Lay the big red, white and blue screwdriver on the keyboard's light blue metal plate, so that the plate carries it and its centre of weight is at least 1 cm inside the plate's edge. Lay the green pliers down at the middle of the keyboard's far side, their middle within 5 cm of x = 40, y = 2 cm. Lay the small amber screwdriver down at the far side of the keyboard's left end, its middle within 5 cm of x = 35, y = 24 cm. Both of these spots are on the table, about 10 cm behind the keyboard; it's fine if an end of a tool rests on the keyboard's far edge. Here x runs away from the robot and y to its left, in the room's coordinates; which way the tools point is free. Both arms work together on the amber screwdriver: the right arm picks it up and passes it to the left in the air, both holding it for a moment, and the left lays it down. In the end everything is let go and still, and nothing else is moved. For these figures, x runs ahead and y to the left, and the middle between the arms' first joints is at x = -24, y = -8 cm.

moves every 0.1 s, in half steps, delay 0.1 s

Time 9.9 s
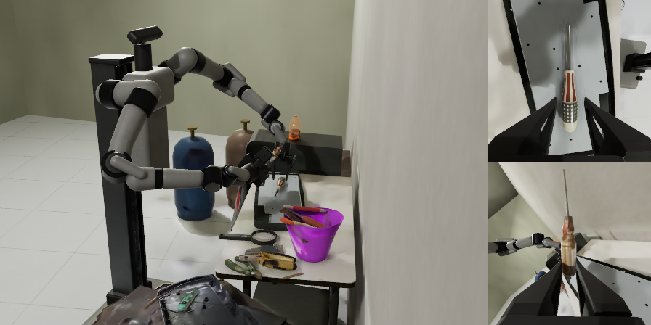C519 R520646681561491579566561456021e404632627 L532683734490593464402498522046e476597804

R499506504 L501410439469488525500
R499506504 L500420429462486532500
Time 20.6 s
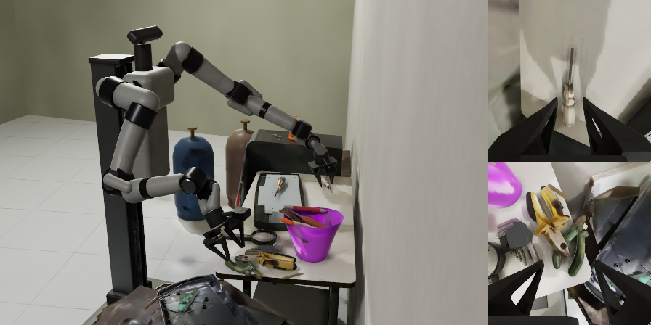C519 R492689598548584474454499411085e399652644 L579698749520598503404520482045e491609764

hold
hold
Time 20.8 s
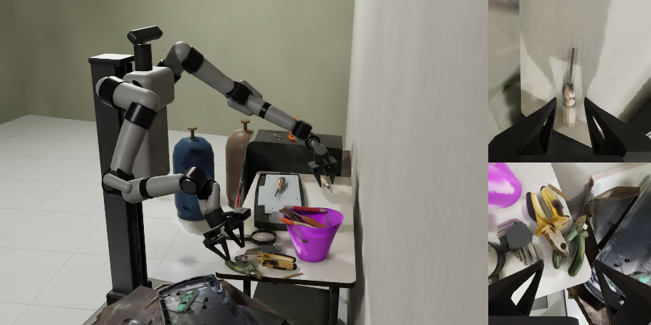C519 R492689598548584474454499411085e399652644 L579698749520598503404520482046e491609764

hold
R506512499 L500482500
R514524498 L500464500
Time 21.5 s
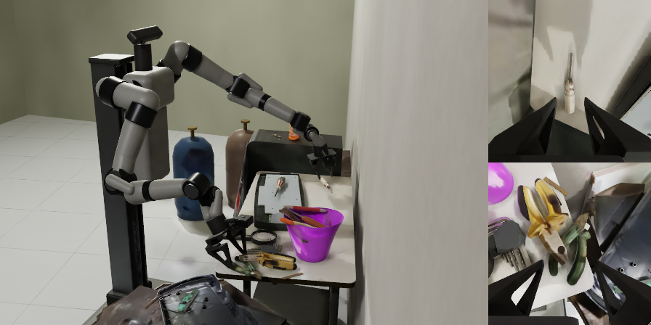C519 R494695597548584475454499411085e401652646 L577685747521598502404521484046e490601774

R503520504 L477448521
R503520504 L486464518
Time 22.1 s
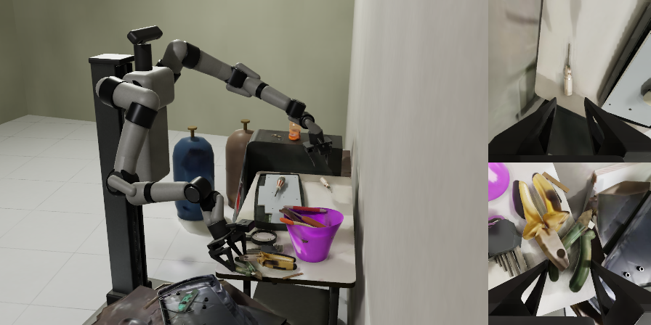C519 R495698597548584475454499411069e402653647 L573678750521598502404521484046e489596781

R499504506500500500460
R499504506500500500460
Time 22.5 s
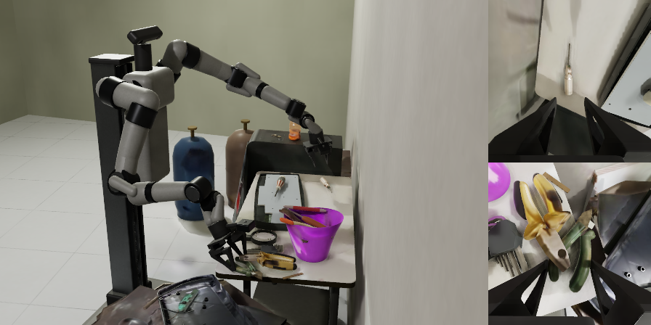C519 R494698597548584475454500411069e402654648 L573677750521598502404521484046e489596781

R457504496
R455504494
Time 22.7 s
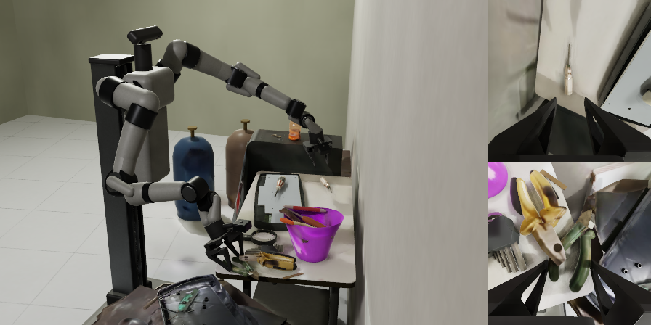C519 R490697596548584474453499411069e399654648 L573677750521598502404521483046e489596781

R457498496
R459492498
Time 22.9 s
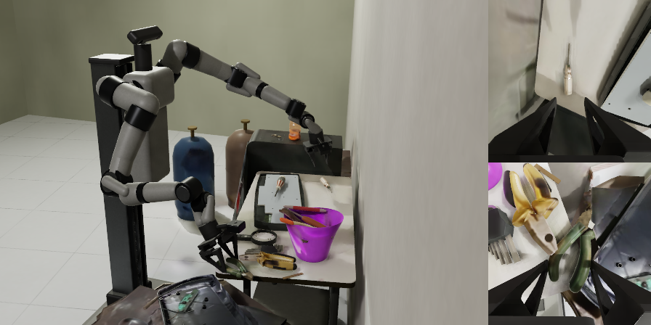C519 R486698595548584474453499412069e395654648 L573677750521598502404521483046e489596781

R476464501
R490440503
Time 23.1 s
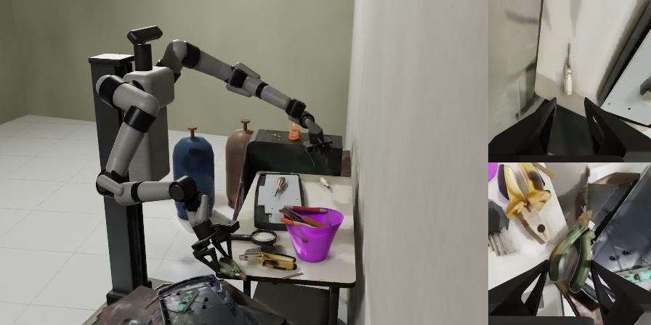C519 R482696595547585475453499412069e393654648 L573677750521598502404521483046e489596781

R502426502
R506424499
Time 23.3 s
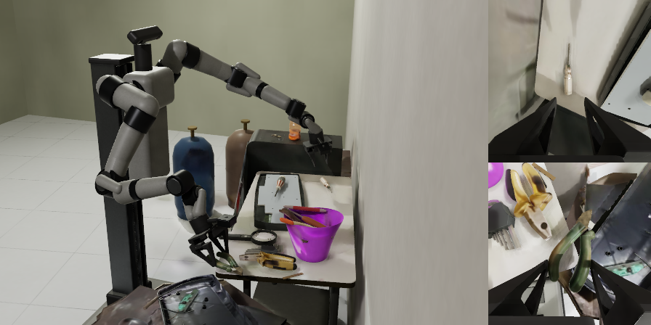C519 R481689595547585475454500411069e393654648 L573677750521598502404521483046e489596781

R506446501
R506464501
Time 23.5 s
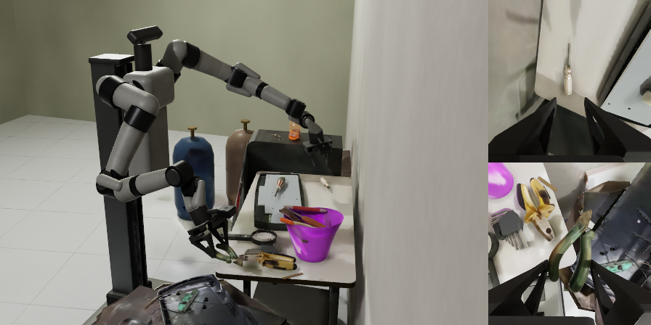C519 R481683594547584475454499411069e394653647 L573677750521598502404521483046e489596781

R503484504
R504490501
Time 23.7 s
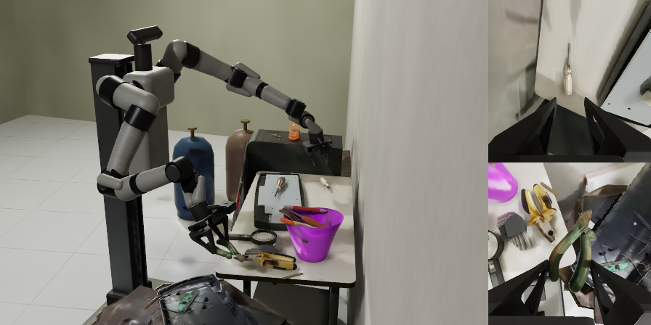C519 R481682595547585475454500411069e395653646 L573677750521598502404521483046e489596781

R506492501
R506494501
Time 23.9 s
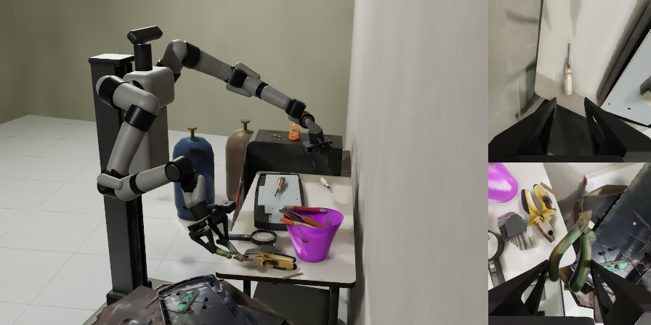C519 R481682594547585475454500411069e395653646 L573677750521598502404521483046e489596781

R504494501
R505494503
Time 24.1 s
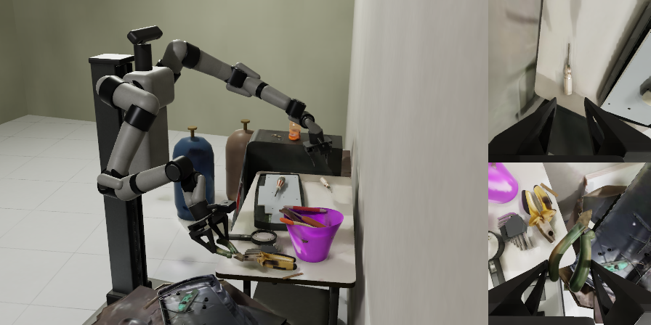C519 R481682594547585475454500411069e395653646 L573677750521598502404521483046e489596781

R505496503
R504496501
R504494501
R504494501
R504496501
R504494501
R504494501
R504494501
R511494519500490498490
R517492536500484498490
R527492565500472500490
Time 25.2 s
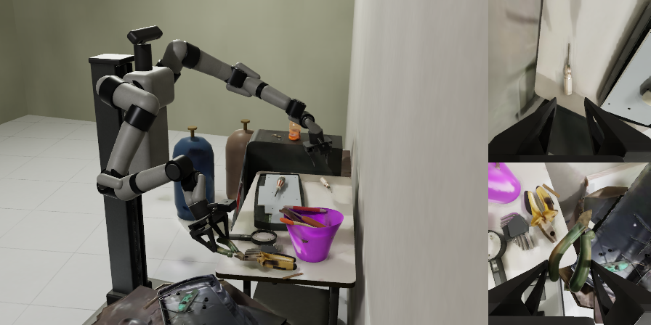C519 R483680597549584476458499409069e394652645 L573677750521598502404521483046e489596781

R533494586500464500490
R540492607500454500490
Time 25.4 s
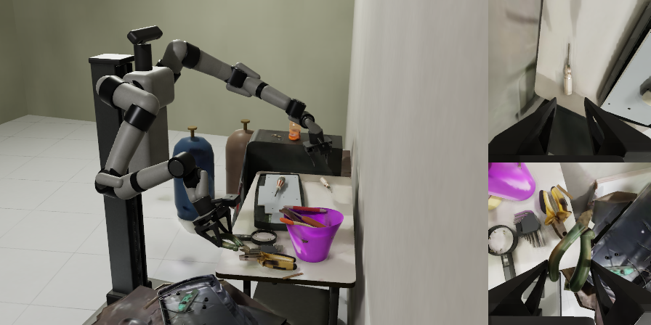C519 R486679605551584483469500405069e393651643 L573677750521598502404521483046e489596781

R547488617500448500490
R552488624500444500490e503446439
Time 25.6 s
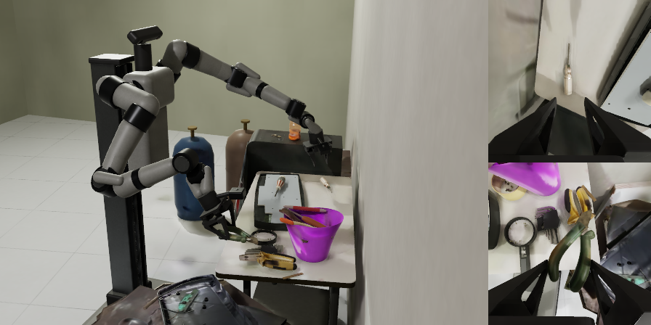C519 R490680618552585494487501401069e392648639 L573677750521598502404521483046e489596781

R557476615497446496490e521434432
R560478609495454497490
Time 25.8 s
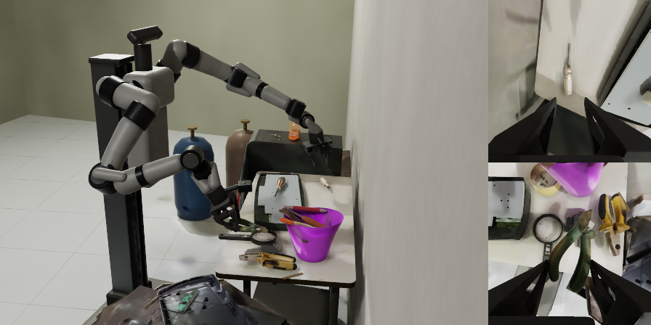C519 R496679631552585505507502400069e394642634 L573677750521598502404521483046e489596781

R568480606495462497490
R581484602497472494490
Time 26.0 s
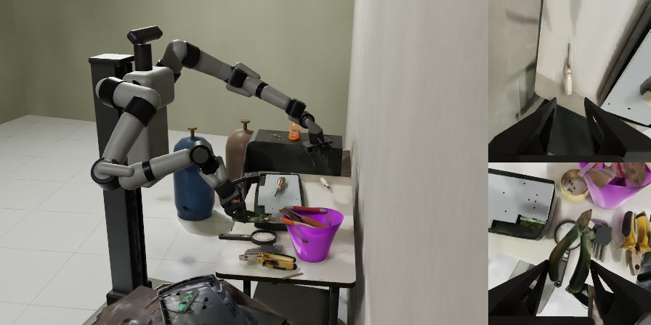C519 R501678643550586512522501402069e400639631 L573677750521598502404521483046e489596781

R590484594499480492490e592486507
R600486593501490490490e600502532
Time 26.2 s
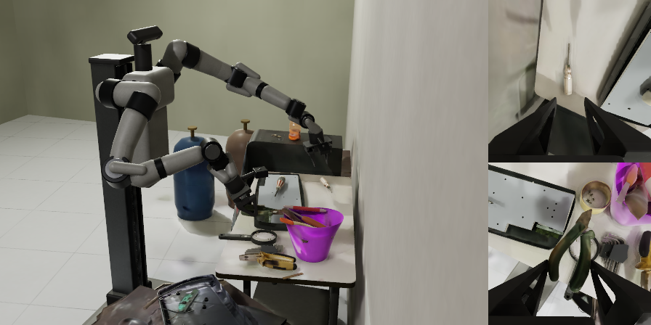C519 R509678653550585516529501404069e408638632 L573677750521598502404521483046e489596781

R605488588499500490490
R613494585501510490490
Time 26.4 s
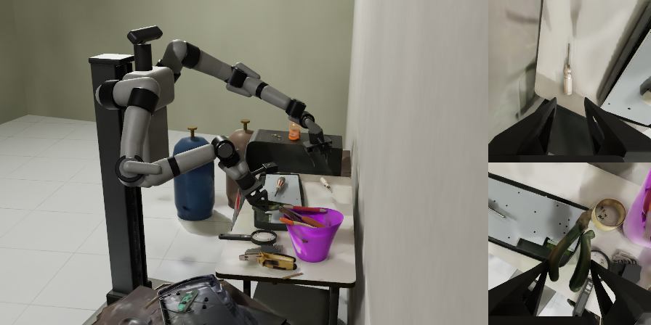C519 R519678661552584515529499404069e418639637 L573677750521598502404521483046e489596781

R614498589503514492490
R613502585503518492490
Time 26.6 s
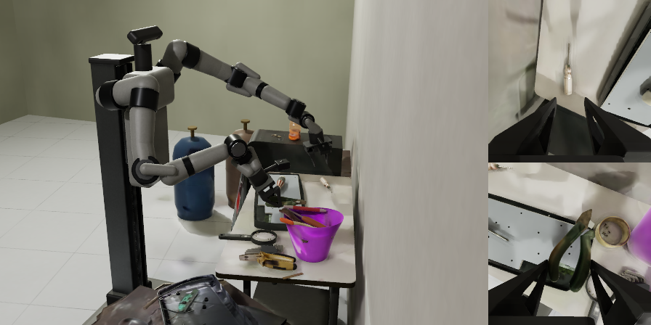C519 R530680668554583513523500403069e428642645 L573677750521598502404521483046e489596781

R615502587503518492490
R613498585503518490490
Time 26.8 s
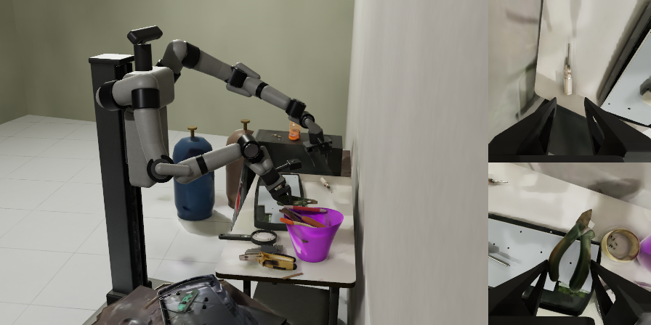C519 R541682676556583509516500401069e437642655 L573677750521598502404521483046e489596781

R611494581501518490490e582484622
R592500568501516492490e564480610
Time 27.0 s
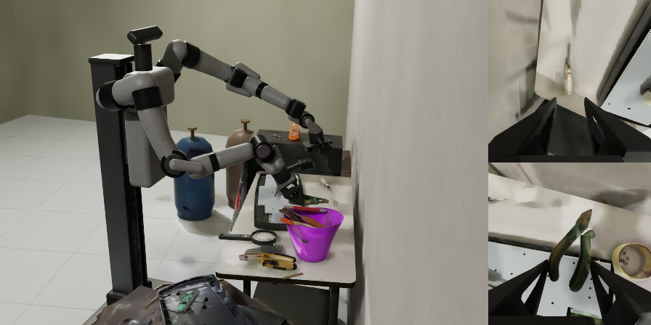C519 R551683682558582503509497400069e445641666 L573677750521598502404521483046e489596781

R576506564507512493490
R551524543505506495490
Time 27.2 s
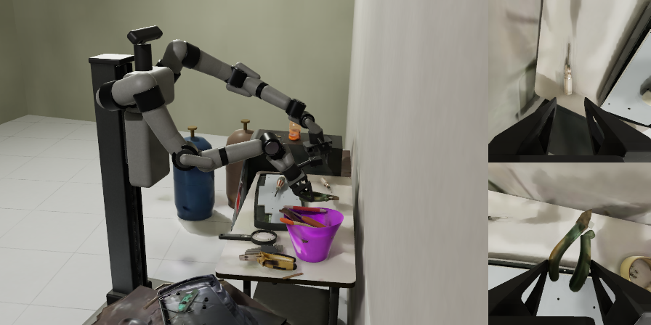C519 R559684689560580503505500400069e451638675 L573677750521598502404521483046e489596781

R539532519
R530536510
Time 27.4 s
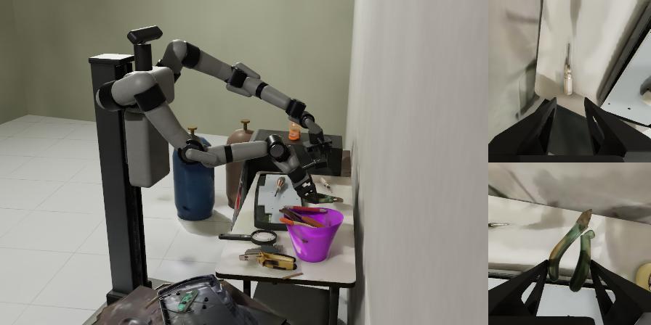C519 R562689690560580502503500400069e455634678 L573677750521598502404521483046e489596781

R525532508e520478529
R520522509e512488527
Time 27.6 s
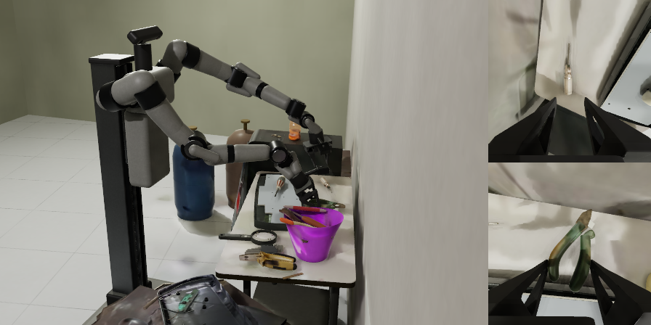C519 R564694689559581501503499400069e457632680 L573677750521598502404521483046e489596781

R512516512
R506516513
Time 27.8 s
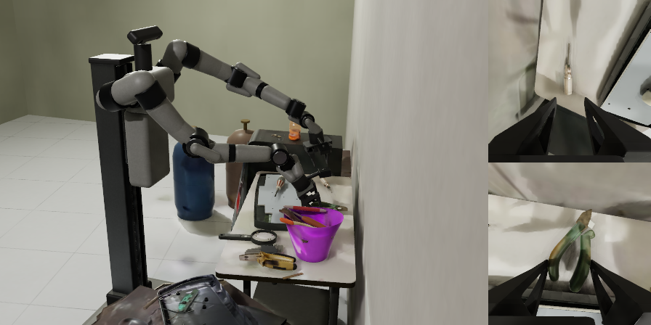C519 R565695691560580502503500400069e458631682 L573677750521598502404521483046e489596781

R504514501
R508502499
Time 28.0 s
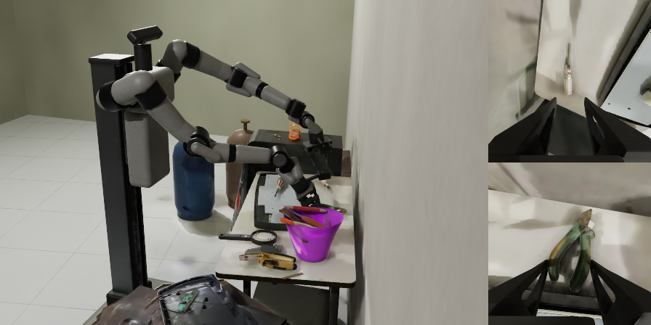C519 R565698691560580502503500400069e458630682 L573677750521598502404521483046e489596781

R507498503
R505496503499500496515
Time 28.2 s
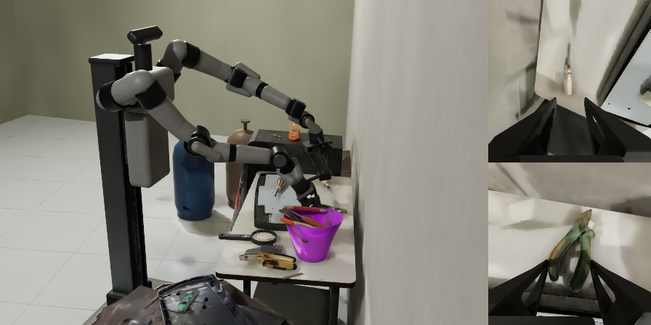C519 R565698691560580502503500400069e459630683 L573677750521598502404521483046e489596781

R502496502499500496515
R502498502500500498514
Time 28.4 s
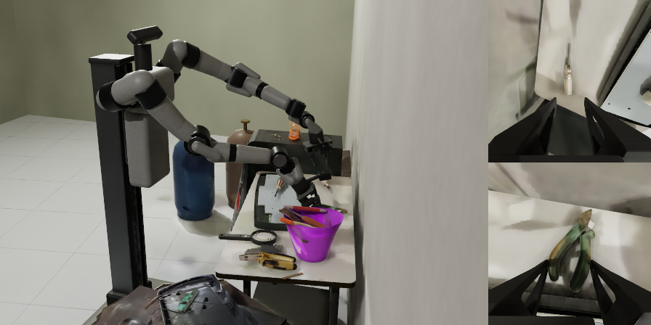C519 R566697691561579502503500400079e458630683 L573677750521598502404521483046e489596781

hold
R498506502
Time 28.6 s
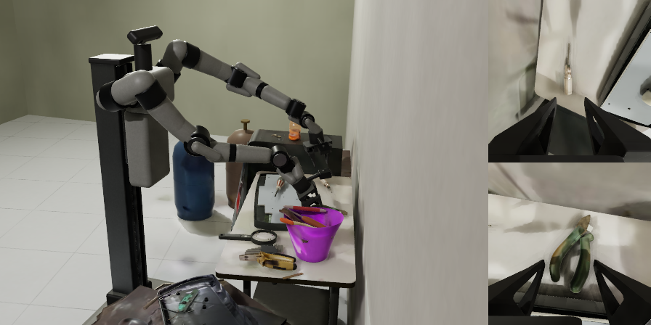C519 R565697691561579502504500400082e458630683 L573677750521598502404521483046e489596781

hold
hold
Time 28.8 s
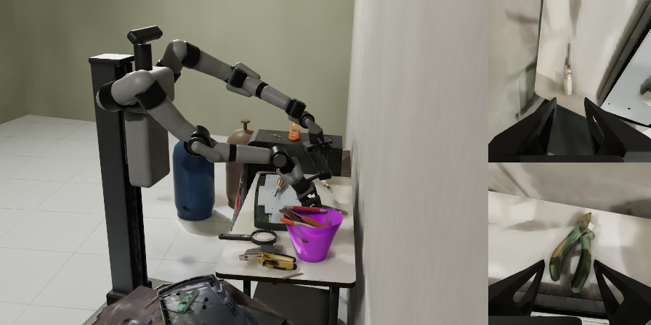C519 R565697691560580502504500400082e458630683 L573677750521598502404521483046e489596781

R500482500
R498464498
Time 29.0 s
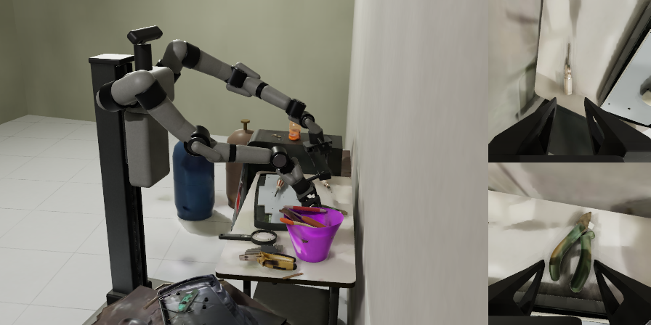C519 R566696691561579503504500400082e458631682 L573677750521598502404521483046e489596781

R490446499
R479444497
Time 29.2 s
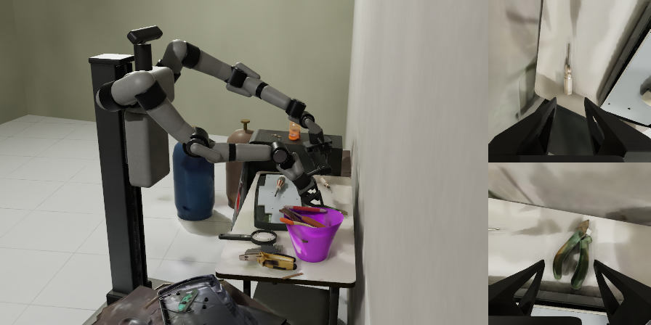C519 R566689691562578503504500400082e456633682 L573677750521598502404521483046e489596781

R467450497
R461454497e467542513
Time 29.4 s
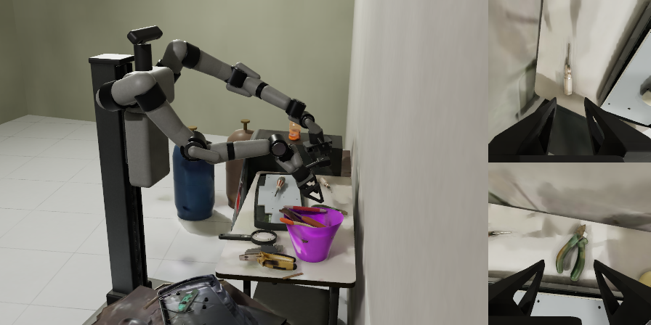C519 R564682691562578502504500400082e454636681 L573677750521598502404521483046e489596781

R468470501e475532520
R477488507
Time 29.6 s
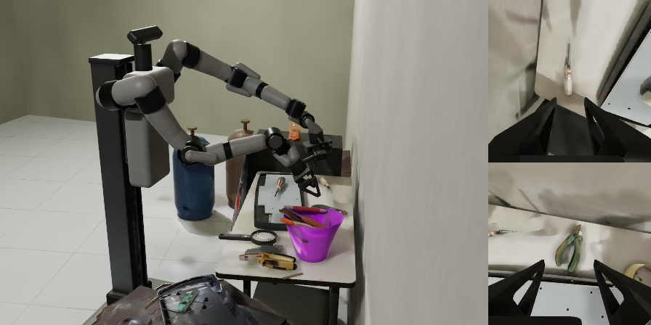C519 R561677689562578501502499400082e452639682 L573677750521598502404521483046e489596781

R487500510
R495502505
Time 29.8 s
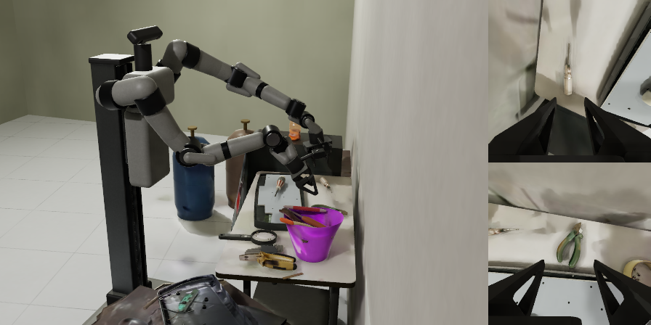C519 R559677690562579502503500400082e451640683 L573677750521598502404521483046e489596781

R497502505
R497502505
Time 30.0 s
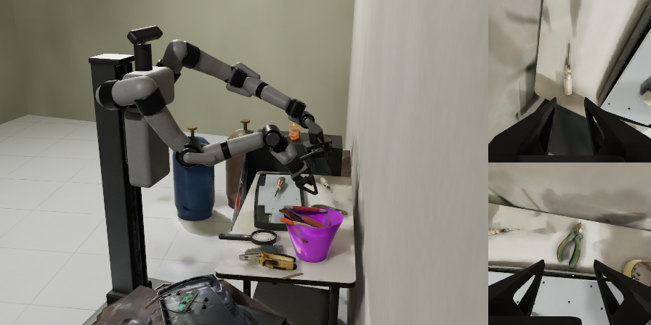C519 R559677690562579502503500400082e451640683 L573677750521598502404521483046e489596781

R497504505
R497504505
R497504505
R497504505
R497504505
R497502505
R496502503
hold
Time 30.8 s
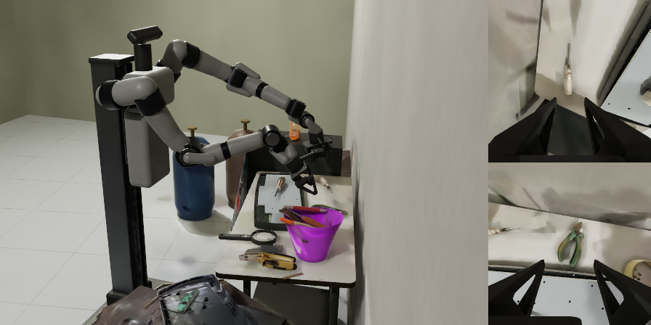C519 R559677691561579502503500400082e451640683 L573677750521598502404521483046e489596781

hold
hold
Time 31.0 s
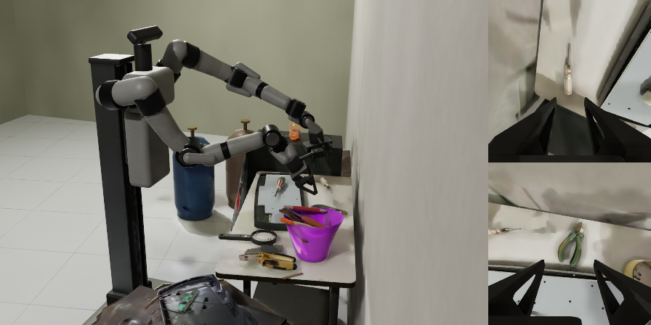C519 R559677691561579502503500400082e451640683 L573677750521598502404521483046e489596781

hold
hold
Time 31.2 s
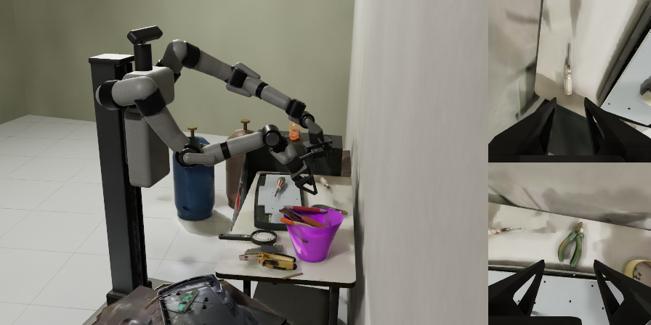C519 R559677691561579502503500400082e451640683 L573677750521598502404521483046e489596781

hold
hold
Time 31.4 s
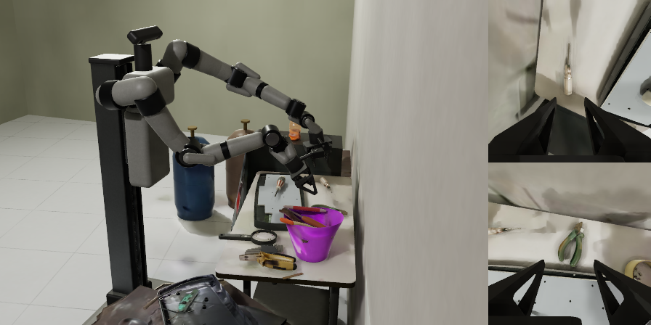C519 R559677691561579502503500400082e451640683 L573677750521598502404521483046e489596781

hold
hold
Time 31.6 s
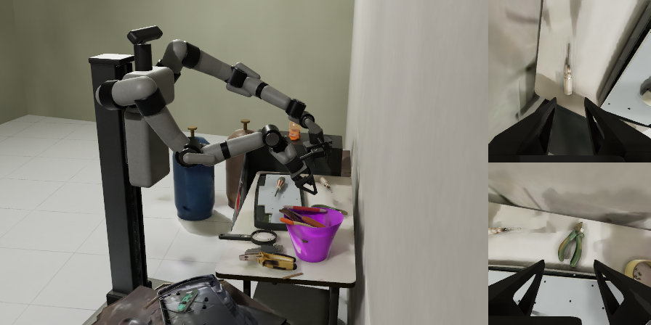C519 R559677691561579502503500400082e451640683 L573677750521598502404521483046e489596781

hold
hold
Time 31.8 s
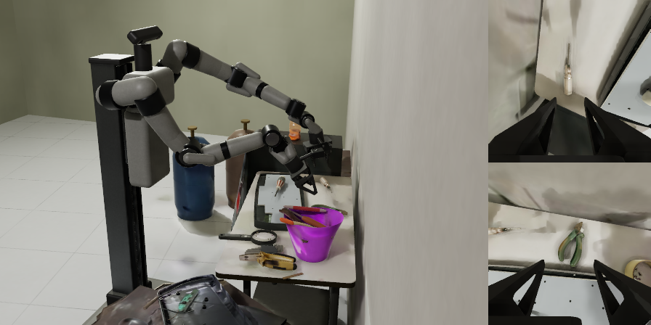C519 R559677691561579502503500400082e451640683 L573677750521598502404521483046e489596781

hold
hold
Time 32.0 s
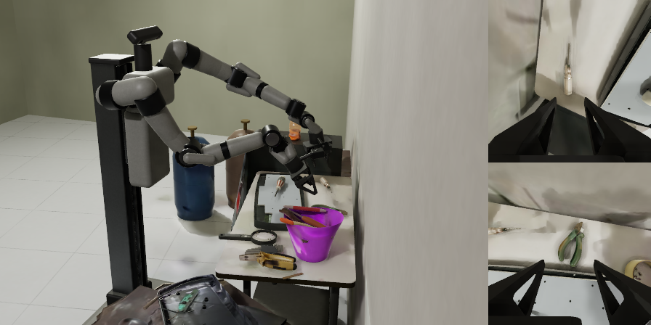C519 R559677691561579502503500400082e451640683 L573677750521598502404521483046e489596781

done
